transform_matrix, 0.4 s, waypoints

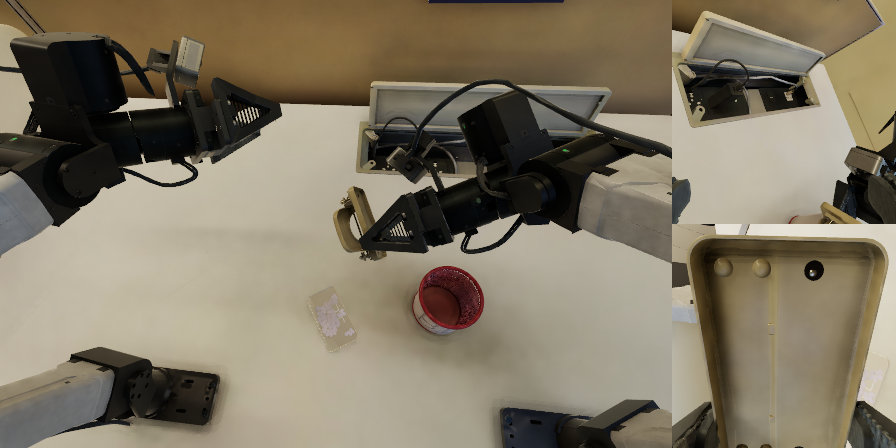R 217 -15 175, -26 87 -41, 44 -27 -85, 52. L 340 149 245, 52 -78 -35, -33 -57 75, 81. Camera 50 2 566, 42 9 -90, 10 -99 -5
right matrix: 0.857 0.444 -0.263 0.217 0.407 -0.269 0.873 -0.015 0.317 -0.855 -0.411 0.175; gripper: 0.052
left matrix: 0.785 -0.331 0.524 0.340 0.277 -0.568 -0.775 0.149 0.554 0.754 -0.354 0.245; gripper: 0.081

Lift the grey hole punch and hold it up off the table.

right matrix: 0.791 0.512 -0.334 0.194 0.394 -0.009 0.919 -0.014 0.468 -0.859 -0.209 0.227; gripper: 0.011
left matrix: 0.797 -0.476 0.372 0.304 0.228 -0.334 -0.915 0.111 0.559 0.814 -0.158 0.265
